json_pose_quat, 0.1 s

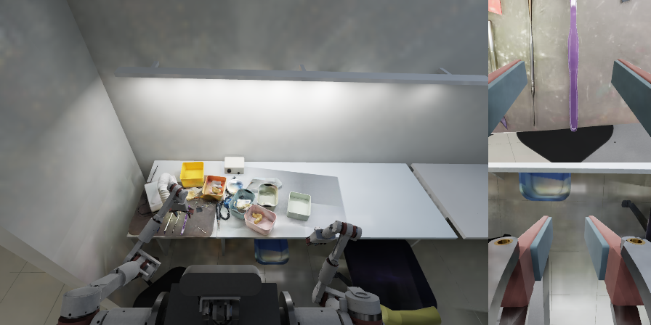R 398 -406 131, 24 1 -97, 2 -100 -1, 29. L 593 276 56, 11 0 -99, -9 -100 -1, 71. Camera -105 -30 1217, 70 -3 -72, -1 -100 3
{"right": {"position": [0.398, -0.406, 0.131], "rotation": [0.006, -0.993, -0.007, -0.121], "gripper": 0.029}, "left": {"position": [0.593, 0.276, 0.056], "rotation": [0.002, -0.997, 0.047, -0.053], "gripper": 0.071}}

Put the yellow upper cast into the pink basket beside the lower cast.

{"right": {"rotation": [0.006, -0.993, -0.008, -0.121], "gripper": 0.030}, "left": {"position": [0.596, 0.275, 0.056], "rotation": [0.002, -0.997, 0.048, -0.054]}}
